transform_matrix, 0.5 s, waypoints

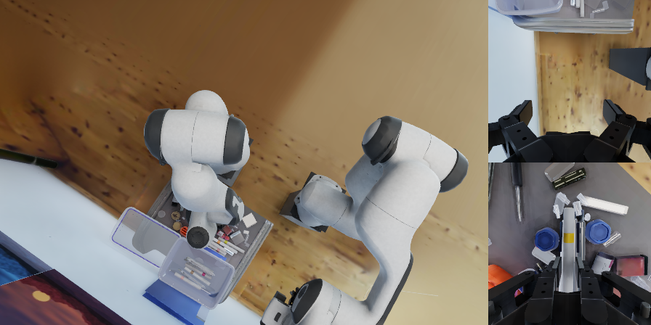R 262 -132 34, -7 -6 -100, -59 81 0, 18. L 340 224 318, 4 1 -100, -100 4 -4, 85. Camera 139 -35 1259, -14 -8 -99, -49 87 0
right matrix: -0.806 -0.587 -0.071 0.262 -0.584 0.810 -0.055 -0.132 0.090 -0.003 -0.996 0.034; gripper: 0.018
left matrix: -0.039 -0.998 0.044 0.340 -0.999 0.040 0.006 0.224 -0.008 -0.044 -0.999 0.318; gripper: 0.085

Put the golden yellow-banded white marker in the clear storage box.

right matrix: -0.806 -0.587 -0.073 0.263 -0.585 0.809 -0.055 -0.130 0.091 -0.002 -0.996 0.033
